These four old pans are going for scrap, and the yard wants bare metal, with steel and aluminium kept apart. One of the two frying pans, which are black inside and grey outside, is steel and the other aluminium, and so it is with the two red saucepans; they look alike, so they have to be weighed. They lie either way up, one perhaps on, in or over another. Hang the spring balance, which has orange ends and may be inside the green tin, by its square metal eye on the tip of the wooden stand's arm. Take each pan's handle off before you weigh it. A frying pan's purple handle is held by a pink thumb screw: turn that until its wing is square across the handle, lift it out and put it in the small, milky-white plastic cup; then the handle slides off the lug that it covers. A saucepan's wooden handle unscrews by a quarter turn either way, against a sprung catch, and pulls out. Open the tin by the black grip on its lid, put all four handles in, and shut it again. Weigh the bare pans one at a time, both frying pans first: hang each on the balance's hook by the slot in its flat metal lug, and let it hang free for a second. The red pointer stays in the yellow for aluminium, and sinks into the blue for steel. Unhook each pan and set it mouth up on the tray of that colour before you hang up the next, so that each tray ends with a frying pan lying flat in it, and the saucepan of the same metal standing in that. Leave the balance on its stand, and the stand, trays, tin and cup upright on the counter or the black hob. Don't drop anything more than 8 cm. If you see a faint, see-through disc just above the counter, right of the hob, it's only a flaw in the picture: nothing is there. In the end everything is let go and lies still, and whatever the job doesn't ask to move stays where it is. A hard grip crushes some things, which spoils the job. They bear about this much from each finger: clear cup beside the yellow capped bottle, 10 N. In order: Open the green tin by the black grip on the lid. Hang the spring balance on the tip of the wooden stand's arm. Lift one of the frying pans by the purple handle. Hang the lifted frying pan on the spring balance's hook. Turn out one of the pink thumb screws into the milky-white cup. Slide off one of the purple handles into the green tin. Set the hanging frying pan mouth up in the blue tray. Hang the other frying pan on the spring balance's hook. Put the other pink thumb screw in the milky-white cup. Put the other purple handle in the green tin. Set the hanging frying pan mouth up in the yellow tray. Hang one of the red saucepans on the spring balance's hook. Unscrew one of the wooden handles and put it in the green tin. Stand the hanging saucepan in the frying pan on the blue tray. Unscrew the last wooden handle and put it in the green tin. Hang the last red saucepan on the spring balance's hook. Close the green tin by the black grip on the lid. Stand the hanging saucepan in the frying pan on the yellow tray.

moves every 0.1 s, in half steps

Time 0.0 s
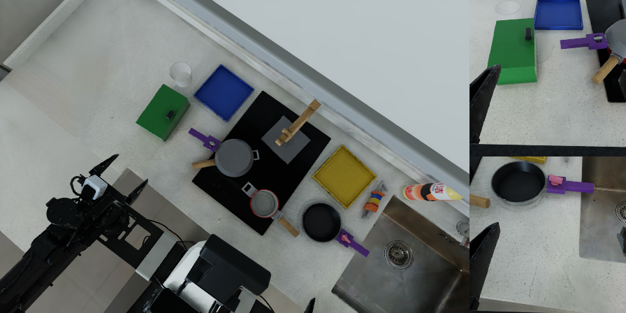C580 R563681181548545575585498447102 L430674276557530577580504440101

L502490506486494497500
L505478514471490493500
L508470519467486494493
L511472519467486494493
L510476525468482495493
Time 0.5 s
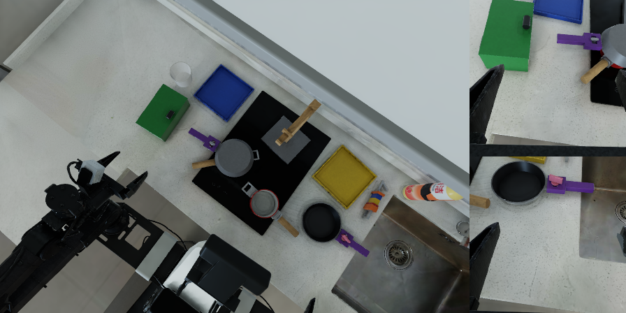C580 R563681181548545575585498447102 L431670279552544573584487448095

L511478527468484495500
L511482531466480496494
L517482529467482494495
L514486534468478495494
L515488533469480497500
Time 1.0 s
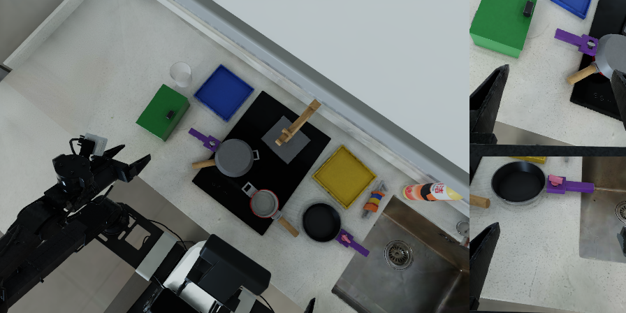C580 R563681181548545575585498447102 L435667286544563564590469469086

L516492535469478497494
L516494538471478496500
L519498538472480497494
L512502543471472500500
L517506539471474500495
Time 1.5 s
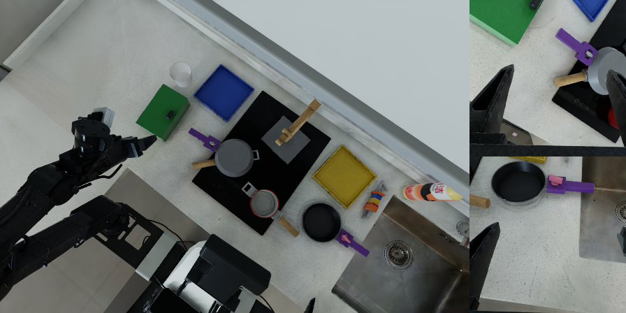C580 R563681181548545575585498447102 L439667296533579552592461501077

L518508541473476499500
L516512542473476499494
L515516543473472499495
L514520542474472501494
L514522542475472502500
